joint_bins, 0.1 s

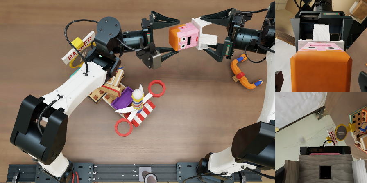R joints -17 99 98 -70 -74 45, 379 -191 330, 36 89 -27, -49 -6 -87, 81. L joints -28 105 72 40 57 55, 365 -111 328, 8 -99 7, -48 -10 -87, 89. Camera 32 -2 896, 29 -1 -96, 0 -100 1

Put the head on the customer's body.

128 128 128 128 128 128 173 127 129 129 127 127 128 240
